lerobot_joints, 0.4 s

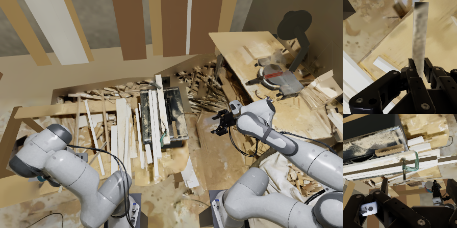R joints 44 -49 -53 -160 1 136 -75, 380 -222 508, 15 61 -77, -97 24 0, 88. L joints 54 35 0 -145 21 180 64, 266 625 138, 0 0 -100, 49 87 0, 17. Camera -144 38 1461, 54 -2 -84, -4 -100 0
{"right_j1.pos": 43.9, "right_j2.pos": -49.4, "right_j3.pos": -52.5, "right_j4.pos": -160.2, "right_j5.pos": 0.6, "right_j6.pos": 135.8, "right_j7.pos": -75.4, "right_grip.pos": 100, "left_j1.pos": 54.3, "left_j2.pos": 35.2, "left_j3.pos": 0.1, "left_j4.pos": -144.7, "left_j5.pos": 20.7, "left_j6.pos": 179.7, "left_j7.pos": 64.4, "left_grip.pos": 20}

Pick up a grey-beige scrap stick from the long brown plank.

{"right_j1.pos": 43.9, "right_j2.pos": -49.4, "right_j3.pos": -52.5, "right_j4.pos": -160.2, "right_j5.pos": 0.6, "right_j6.pos": 135.8, "right_j7.pos": -75.4, "right_grip.pos": 100, "left_j1.pos": 54.2, "left_j2.pos": 30.2, "left_j3.pos": -0.6, "left_j4.pos": -148.9, "left_j5.pos": 27.9, "left_j6.pos": 178.9, "left_j7.pos": 73.1, "left_grip.pos": 1}
